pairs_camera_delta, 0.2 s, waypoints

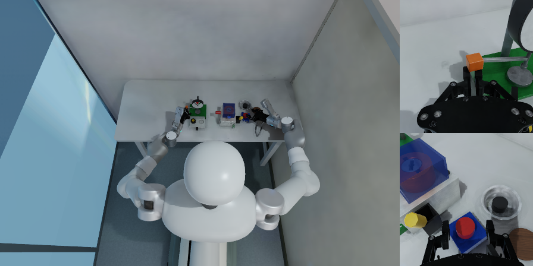R 324 -126 1436, -63 -34 70, 70 -63 33, 47. L -89 -154 1468, 30 -75 59, 95 27 -14, 5. Camera 1303, 0 -47 -89

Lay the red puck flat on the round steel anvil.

R: position x=+1 y=+0 z=-1 rotation rx=+0.0 ry=+0.1 rz=-0.1 grip=+1 | L: position x=+0 y=+0 z=+0 rotation rx=+0.0 ry=+0.0 rz=+0.1 grip=-1
